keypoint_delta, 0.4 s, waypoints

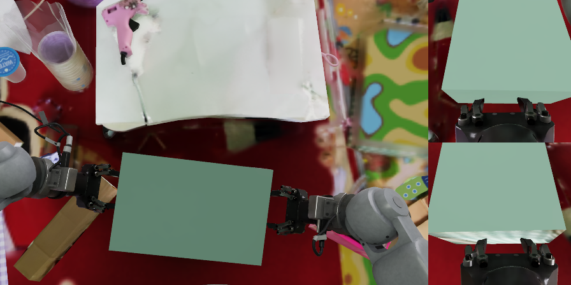R 153 959 85, -50 86 11, 12 -6 99, 61. L -188 957 126, 50 87 2, -9 7 -99, 60. Camera 1055, 3 97 25, 100 -3 0

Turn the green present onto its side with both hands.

R496471468502507566494460548 L505474455514503571512458552
